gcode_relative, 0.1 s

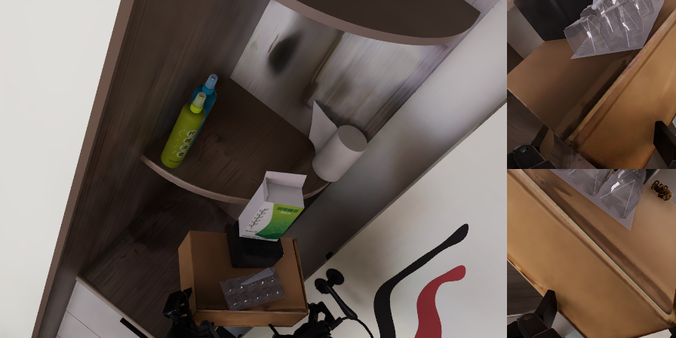R 230 -441 324, 85 12 -51, 41 -75 52, 88. L 258 -233 330, 74 -55 -39, -67 -55 -49, 88. Camera -125 197 1415, 51 -44 -74, -22 -90 38

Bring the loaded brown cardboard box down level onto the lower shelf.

T1 G91 G1 X0.0 Y-0.3 Z-6.1 A0.0 B0.0 C0.0 S87.3
T2 G91 G1 X0.4 Y-0.5 Z-5.9
